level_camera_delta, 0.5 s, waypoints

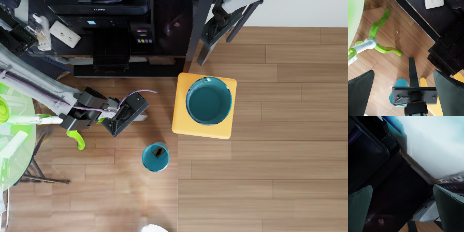R -3 550 619, -58 56 59, 71 -1 70, 87. L -447 539 200, -35 86 36, 72 0 69, 87. Camera 1404, 1 100 2, 100 -1 0

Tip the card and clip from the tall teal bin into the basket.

L576510519501491497500
